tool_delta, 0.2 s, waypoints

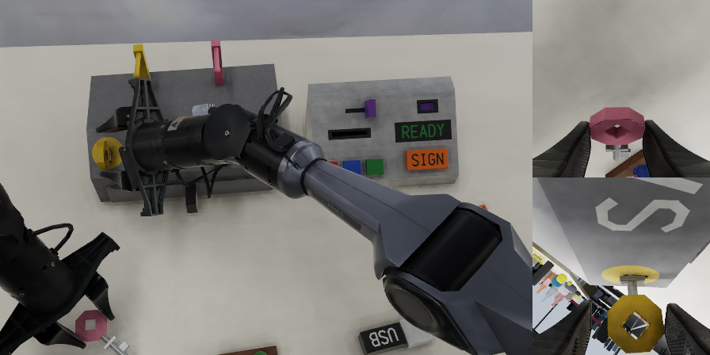R -198 619 444, -78 55 31, 8 57 -82, 49. L -206 674 238, 29 95 -12, 63 -9 77, 36. Camera 729, 0 84 55, 100 0 0

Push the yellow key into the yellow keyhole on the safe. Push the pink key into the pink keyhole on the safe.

R501500500501500500502 L500500500500500500464
